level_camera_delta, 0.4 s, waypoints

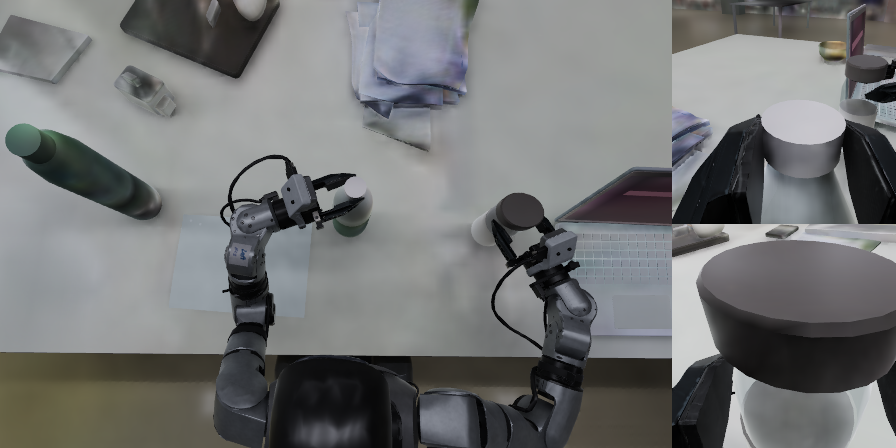R 316 679 155, -37 20 91, 93 2 37, 66. L 23 591 183, 94 -1 33, 33 -1 -94, 35. Camera 850, -1 98 21, 100 1 0

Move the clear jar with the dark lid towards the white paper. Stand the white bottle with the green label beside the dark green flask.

R397489520502464501459 L357492508500460498465
